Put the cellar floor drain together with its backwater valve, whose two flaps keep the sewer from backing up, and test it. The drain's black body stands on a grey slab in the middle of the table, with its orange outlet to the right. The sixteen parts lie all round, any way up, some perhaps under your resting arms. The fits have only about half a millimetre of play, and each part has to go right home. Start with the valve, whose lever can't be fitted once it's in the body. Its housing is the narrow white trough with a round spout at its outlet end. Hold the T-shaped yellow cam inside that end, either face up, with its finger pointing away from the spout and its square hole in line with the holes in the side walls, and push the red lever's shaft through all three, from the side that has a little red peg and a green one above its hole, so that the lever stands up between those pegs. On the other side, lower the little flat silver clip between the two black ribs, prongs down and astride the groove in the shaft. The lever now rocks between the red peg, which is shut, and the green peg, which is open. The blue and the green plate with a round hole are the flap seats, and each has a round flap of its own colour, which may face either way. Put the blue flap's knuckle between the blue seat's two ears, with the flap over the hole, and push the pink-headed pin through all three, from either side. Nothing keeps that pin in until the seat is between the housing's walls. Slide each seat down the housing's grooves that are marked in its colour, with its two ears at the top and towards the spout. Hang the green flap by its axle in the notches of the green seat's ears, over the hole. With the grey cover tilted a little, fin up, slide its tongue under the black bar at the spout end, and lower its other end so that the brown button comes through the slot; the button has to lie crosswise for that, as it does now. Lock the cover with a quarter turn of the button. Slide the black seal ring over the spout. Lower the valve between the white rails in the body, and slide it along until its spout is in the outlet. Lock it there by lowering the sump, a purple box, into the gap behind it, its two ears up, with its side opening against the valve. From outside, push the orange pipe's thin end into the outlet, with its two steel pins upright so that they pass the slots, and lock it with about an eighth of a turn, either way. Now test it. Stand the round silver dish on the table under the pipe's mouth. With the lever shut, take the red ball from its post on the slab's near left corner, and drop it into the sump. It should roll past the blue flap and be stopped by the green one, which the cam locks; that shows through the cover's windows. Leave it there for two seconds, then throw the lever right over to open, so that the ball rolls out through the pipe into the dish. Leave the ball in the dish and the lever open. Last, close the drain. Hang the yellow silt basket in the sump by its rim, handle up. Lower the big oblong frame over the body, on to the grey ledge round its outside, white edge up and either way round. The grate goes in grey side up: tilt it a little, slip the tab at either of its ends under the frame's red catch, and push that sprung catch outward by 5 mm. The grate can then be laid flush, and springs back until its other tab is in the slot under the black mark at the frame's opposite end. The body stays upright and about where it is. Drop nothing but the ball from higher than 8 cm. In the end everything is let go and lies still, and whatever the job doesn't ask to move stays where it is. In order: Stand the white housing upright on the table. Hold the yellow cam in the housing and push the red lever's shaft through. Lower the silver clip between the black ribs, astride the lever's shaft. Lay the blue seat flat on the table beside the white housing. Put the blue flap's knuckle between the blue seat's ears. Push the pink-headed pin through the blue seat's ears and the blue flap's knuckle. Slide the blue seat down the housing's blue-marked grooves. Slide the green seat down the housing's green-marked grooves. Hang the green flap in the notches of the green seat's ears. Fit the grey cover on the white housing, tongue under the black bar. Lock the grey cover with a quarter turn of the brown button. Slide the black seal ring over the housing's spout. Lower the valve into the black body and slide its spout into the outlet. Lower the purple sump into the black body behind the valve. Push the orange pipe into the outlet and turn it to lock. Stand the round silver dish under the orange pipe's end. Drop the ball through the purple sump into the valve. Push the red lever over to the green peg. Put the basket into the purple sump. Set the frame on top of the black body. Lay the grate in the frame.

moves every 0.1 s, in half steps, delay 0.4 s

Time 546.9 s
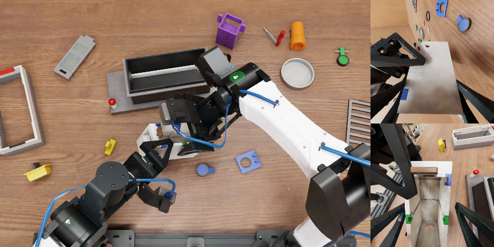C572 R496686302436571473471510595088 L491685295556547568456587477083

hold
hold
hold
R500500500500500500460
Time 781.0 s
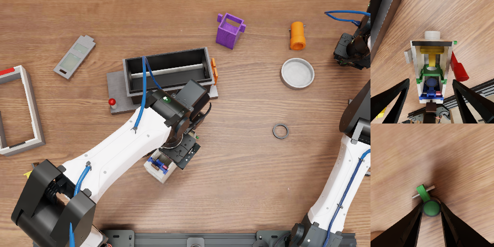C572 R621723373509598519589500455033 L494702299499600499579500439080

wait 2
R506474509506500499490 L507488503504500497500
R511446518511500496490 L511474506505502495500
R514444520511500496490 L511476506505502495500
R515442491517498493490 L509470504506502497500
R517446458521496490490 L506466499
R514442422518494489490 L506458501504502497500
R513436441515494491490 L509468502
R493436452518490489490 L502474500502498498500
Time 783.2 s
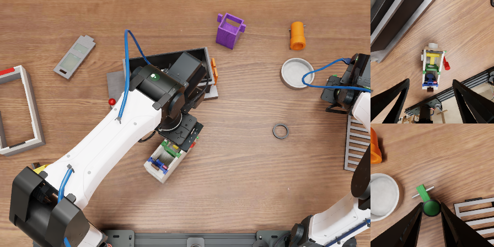C572 R609716347520585549593500463033 L497687305509600499584492447080

R451462475525494483490 L557516522475480484500
R434462463527492483490 L570518536472478481500
R455464476520496486490 L551522521475482486500
R457464477522498488490 L550522519475482484500
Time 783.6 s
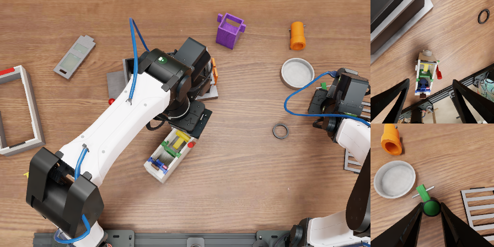C572 R600715340522578559595497469033 L503687309517598492587481455080

R449462477528498487490 L557518524474480482500
R433464468530496484490 L568518536472476481500
R460468479520500488490 L551524521473482487500
R462470481520502488490 L545524514473482487500
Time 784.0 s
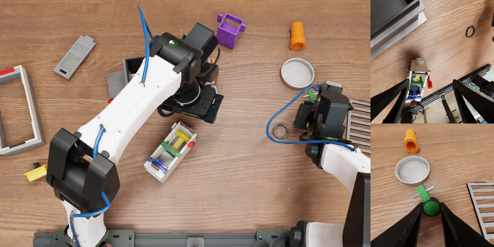C572 R591713334523569568596494474033 L512687316526596487589471464080

R452464480526502489490 L548520516473480485500
R434466472530500486490 L553518525470476481500
R462470481523504490490 L539524511473482487500
R466472482523506490490 L531526504471482485500
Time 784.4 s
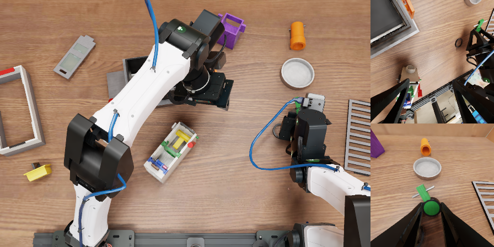C572 R581712329523561576597491478033 L519687322534593484589463474080

R454470482526506489490 L529522503472480483500
R434474475526502489490 L532522506470478481500
R466484480517508491490 L525524504475484486500
R467480486519510490490 L519530494478490492500
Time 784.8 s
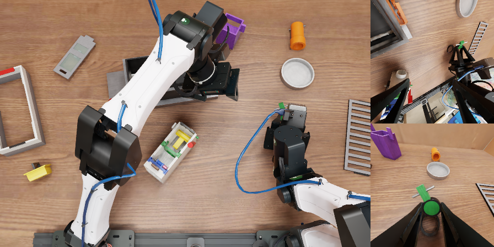C572 R570710324522550584597487482033 L525687326544588481587454486080

R451476489523508492490 L515530495483494495500
R439478487523504490490 L513530494485498497500
R458476493519508492490 L509532492486498499500
R463470507520510496490 L509532494487498498500
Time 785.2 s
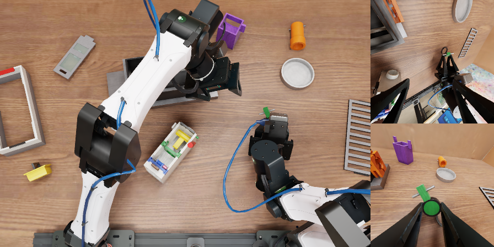C572 R559708321521540589597484484033 L527686327552583479585447497080

R461464517520510500490 L507530495488498500500
R455468519517506503490 L502522491490500500500
R461470517515506503490 L501516492494500501500
R464470515515506503490 L499508494
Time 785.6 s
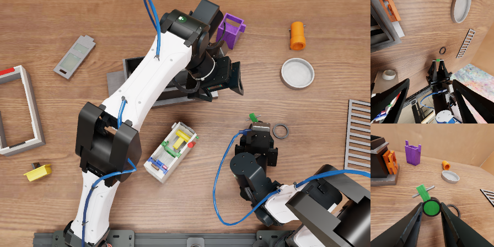C572 R551709318521533592597478486033 L528686327554582478584445499080

R468472514513504504490
R470474514513504504490
R470474514511504504490
R468476512511502504490
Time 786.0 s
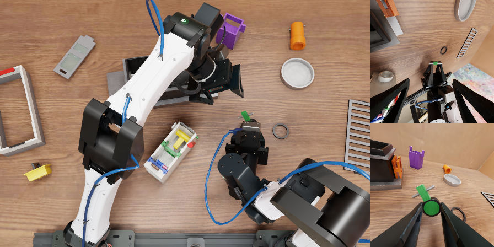C572 R546708319523528593596477484033 L529689327554580474583445502080

R468474512511502504490
R476478511509502504490
R480476512509502504490
R483476509507502505490
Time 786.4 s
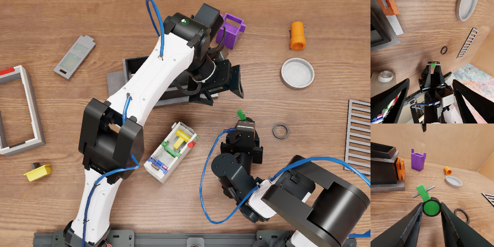C572 R543707320523526594596477483033 L529690327554580474584445503080

R483476509507502505490
R483476509507502505490
R481474510509502504490
R485478509507502505490
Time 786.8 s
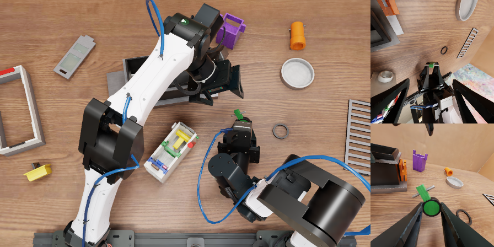C572 R542707320523525594596477483033 L529690327554580474584445503080

R493484505
R496490503
R498494500
R498496500
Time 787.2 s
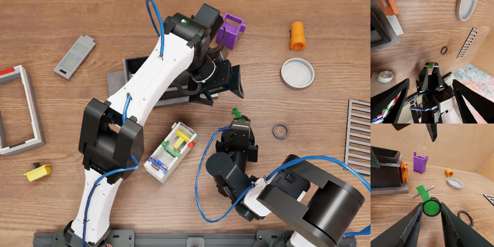C572 R540706321523524594596478482033 L529690327554580474584445503080

hold
hold
hold
hold
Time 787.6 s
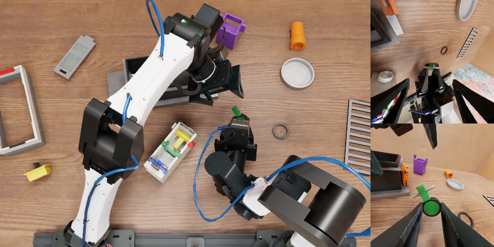C572 R540705321524522595596479481033 L529690327554580474584445503080

hold
L506506499500500498460
L511514496499500496460
L513520492497500494477
L516518489495500495495
